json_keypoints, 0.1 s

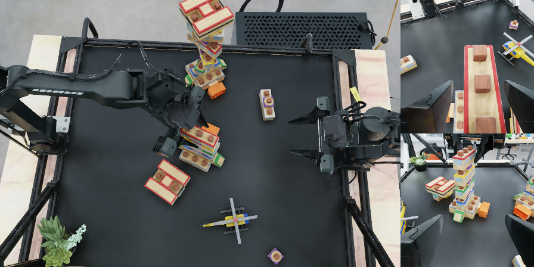R 2 -235 199, 0 94 -33, 100 -1 -1, 69. L -4 3 193, -30 -71 -64, -92 39 0, 56. Camera -223 -13 959, 28 2 -96, 5 -100 0
{"right": {"points": [2.0, -348.0, 238.3, -41.9, -234.3, 199.2, 46.8, -235.0, 198.4]}, "left": {"points": [31.9, 87.7, 270.6, -38.7, 17.9, 193.2, 31.3, -11.8, 193.5]}}

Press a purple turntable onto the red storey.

{"right": {"points": [2.0, -348.0, 238.4, -42.1, -234.4, 199.3, 47.0, -235.0, 198.5]}, "left": {"points": [32.5, 87.7, 271.7, -38.3, 17.9, 194.2, 32.8, -12.1, 194.7]}}
